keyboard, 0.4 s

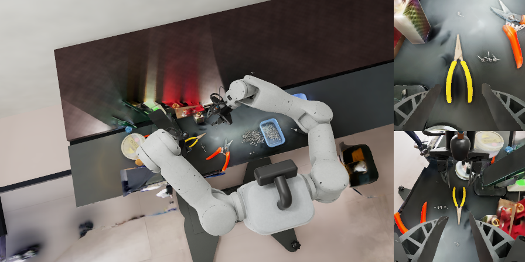R 57 1212 365, -49 82 -30, -52 0 85, 35. L -55 1354 298, 39 89 23, 52 -1 -86, 63. Camera 1413, 0 97 25, 100 0 0

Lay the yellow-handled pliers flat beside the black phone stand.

R> d5 r11 w3 L> a3 r13 s2 x1
